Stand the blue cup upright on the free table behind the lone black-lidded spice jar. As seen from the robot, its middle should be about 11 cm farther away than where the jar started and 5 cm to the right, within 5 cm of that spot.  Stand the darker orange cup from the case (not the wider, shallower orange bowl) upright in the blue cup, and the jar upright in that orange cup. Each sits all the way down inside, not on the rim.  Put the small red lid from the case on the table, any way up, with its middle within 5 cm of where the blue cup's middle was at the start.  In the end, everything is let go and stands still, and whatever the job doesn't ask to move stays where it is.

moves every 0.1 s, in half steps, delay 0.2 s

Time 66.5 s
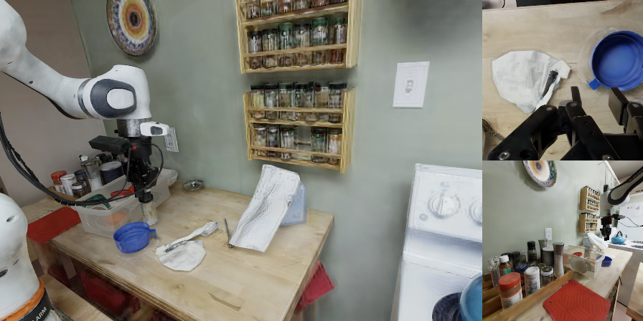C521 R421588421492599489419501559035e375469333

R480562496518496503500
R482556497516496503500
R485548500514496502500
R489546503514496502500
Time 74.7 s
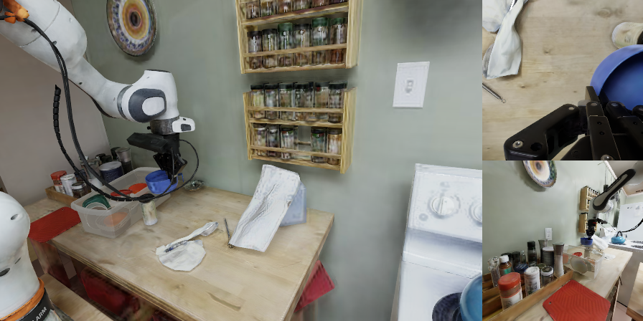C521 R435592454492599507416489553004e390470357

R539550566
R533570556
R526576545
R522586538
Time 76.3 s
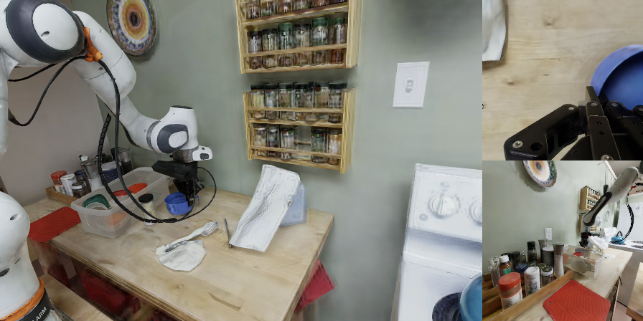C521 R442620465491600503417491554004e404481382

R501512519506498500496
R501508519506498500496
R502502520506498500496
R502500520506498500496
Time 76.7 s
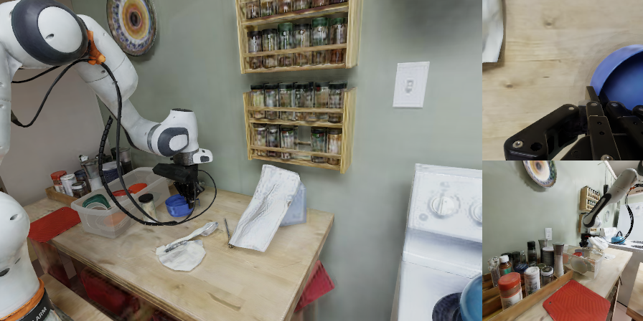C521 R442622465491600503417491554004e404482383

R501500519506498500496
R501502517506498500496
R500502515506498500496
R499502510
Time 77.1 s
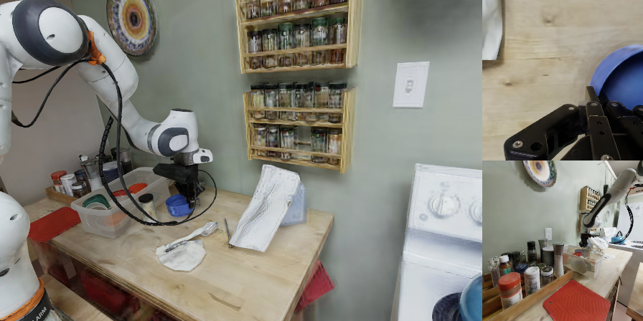C521 R443622466491600503416491554004e404482384

R498500506
hold
hold
hold
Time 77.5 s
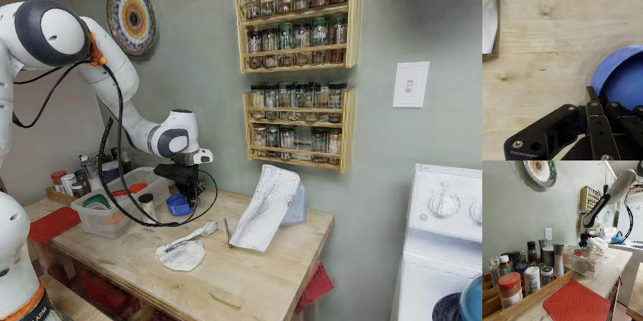C521 R443623467491599506416490553004e404483384

hold
R500498500500500500522
R500498500500500500522
R500470500500500500520
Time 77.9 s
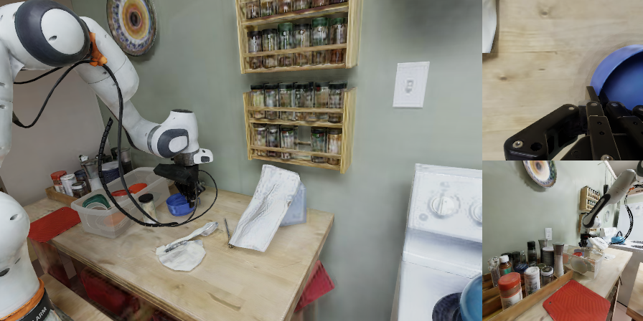C521 R443623467491599506416489553005e404483384

R499442498500500500511
R489398501498496501500
R478360498496494501500
R448352507496492501507
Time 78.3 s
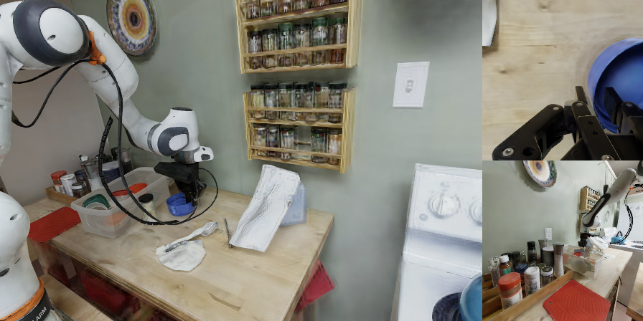C521 R443620469492599507416489553026e404482383

R423360514494492498507
R407404518492492498505
R404444519491496495500
R411476519489498495500
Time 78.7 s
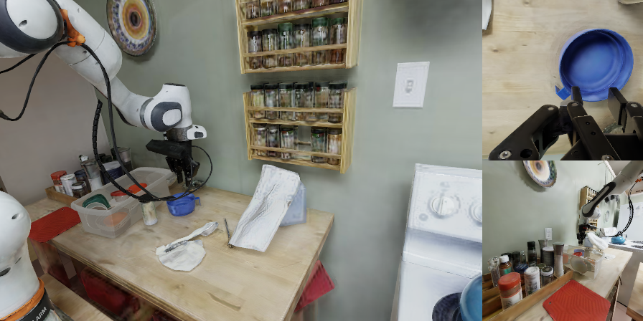C521 R436600474490599509414487549033e398477375

R439492509489500495500
R442498512489500495500
R443500516491500495500
R432500524491500495500
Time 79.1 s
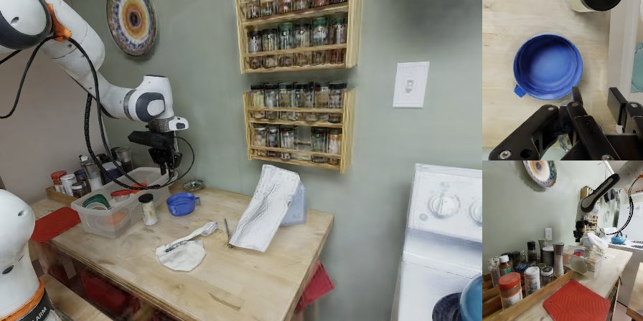C521 R422595479490599508412487545033e394475374

R446502519491500495500
R443504523490500493500
R442506526490500493500
R434506530490500493500
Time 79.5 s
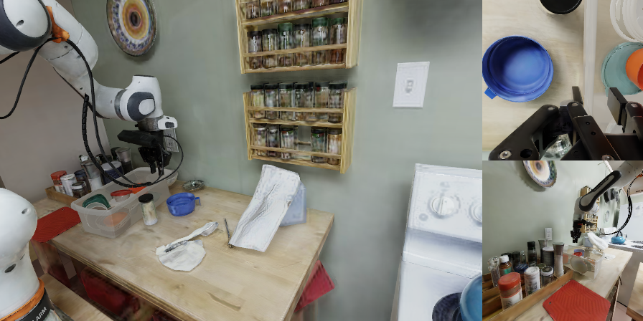C521 R411595483489599508411487543033e392475375

R444506525492500493500
R452506521492500493500
R464506516492502493500
R471504514492502493500
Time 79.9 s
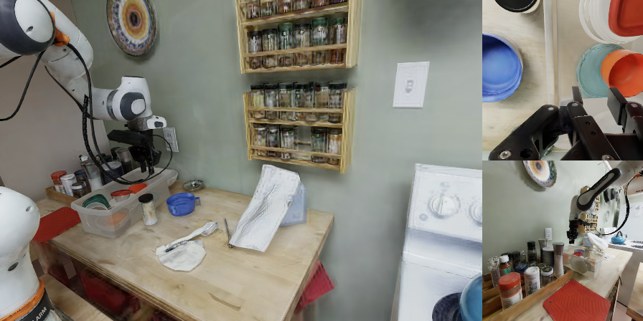C521 R400595489490599507410488541033e391477378

R475504513492502493500
R481504509492502493500
R488504505490502493500
R493504502490504493500
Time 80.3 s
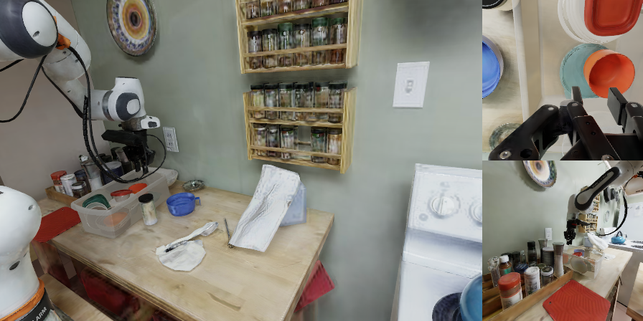C521 R393595492489599507409487540033e390478381

R496504501492504493500
R494504500492504493500
R494504500492504493500
R492502500492502491500
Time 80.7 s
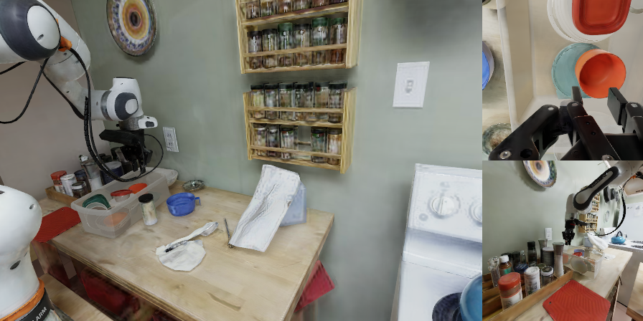C521 R391595494489599506409488539033e389479382

R497502497492502491500
R504502495492504491500
R509502492492504493500
R511502491492504493500
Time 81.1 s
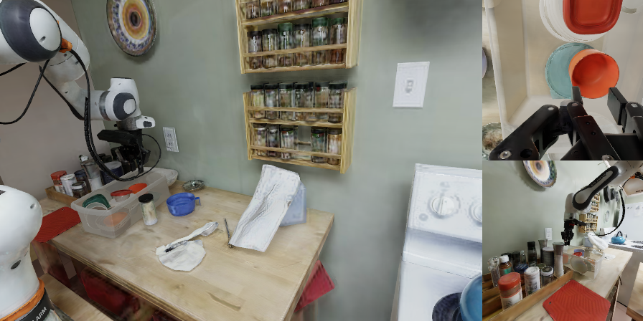C521 R388595495489599506409488539033e389479383

R511502491492504493500
R511502491492504493500
R511502493493504494500
R506502495497504495500
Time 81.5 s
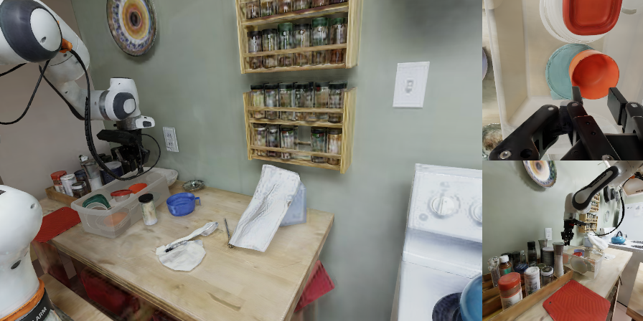C521 R388596495490599505409489539033e389479383

hold
hold
hold
hold
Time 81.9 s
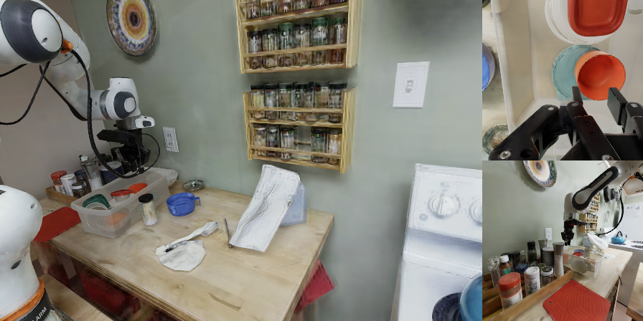C521 R389596494493600503409492541033e389479384

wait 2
R513528504
R522556509
R520554510
R512568514
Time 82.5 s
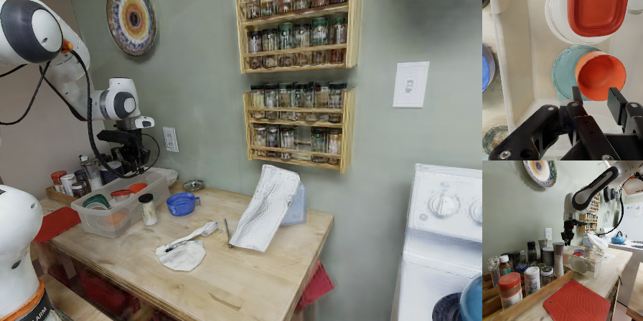C521 R390597494493600503409493541033e389480385

R504574516
R497570516
R498566514
R497552511
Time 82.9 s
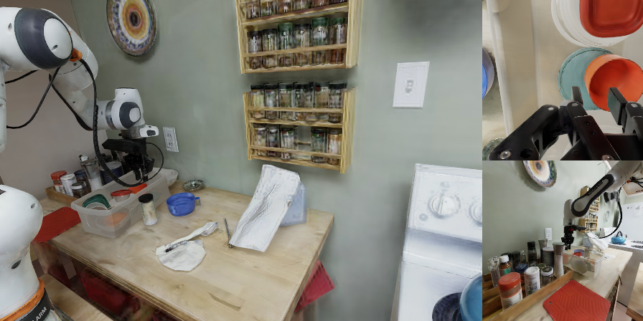C521 R391606494493600501410493542033e390483389

R498540512
R499528510
R501520511
R501514511
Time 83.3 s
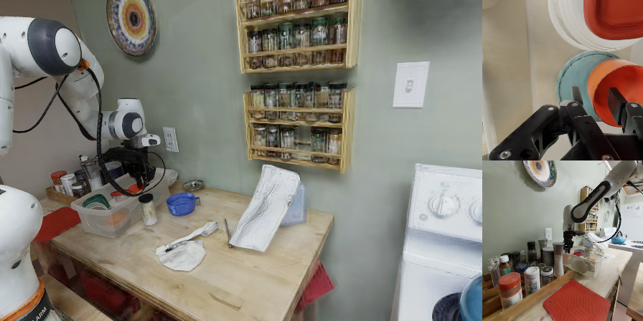C521 R391614494493600501409493541033e391486393

R501512511
R501510511
R502510509
R502508509
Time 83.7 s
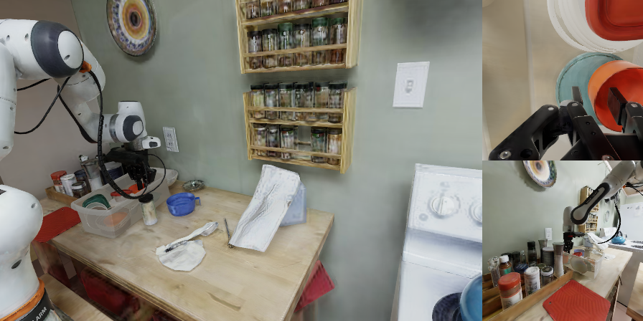C521 R391616494493600501409493541033e391487394

R502508509
R502506509504500499467
R502506509504500499467
R502504509504500499470
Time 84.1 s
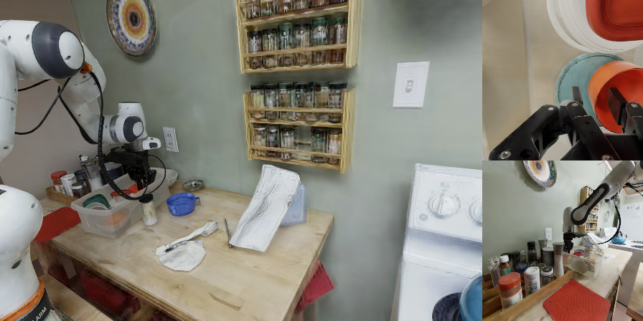C521 R391617494493600501409493541031e391487394

R501504511504500499480
R502502509504500501489
R500502506
R499478496
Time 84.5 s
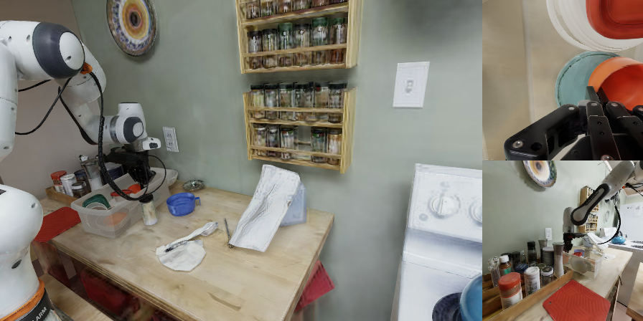C521 R391617495493600502409493541003e391487395

R500456487
R498414485
R499376483
R496366478
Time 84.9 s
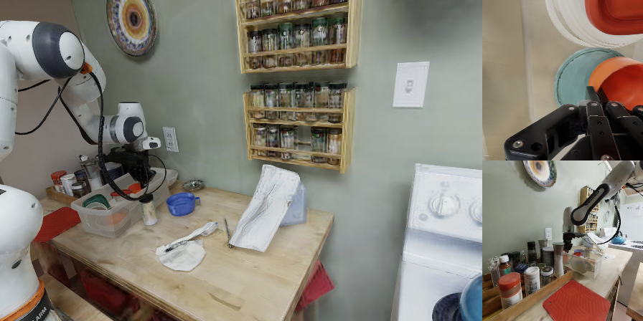C521 R391616496493600503409492541003e391486394

R495368475
R491408474
R489446476496500505497
R488476478494500507497
